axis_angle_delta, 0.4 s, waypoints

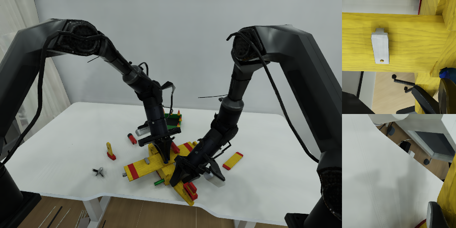R 180 -39 43, -40 58 -71, -41 58 71, 30. L 243 6 87, -39 -28 -88, 60 -80 -2, 7. Camera -175 -57 511, 85 9 -52, 11 -99 0

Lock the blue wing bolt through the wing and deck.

right position: 0.0 0.0 0.0; rotation: 0.15 -0.42 0.90 0.2; gripper: 0.0
left position: -0.1 -0.1 0.0; rotation: 0.01 -0.62 -0.78 1.3; gripper: 1.8
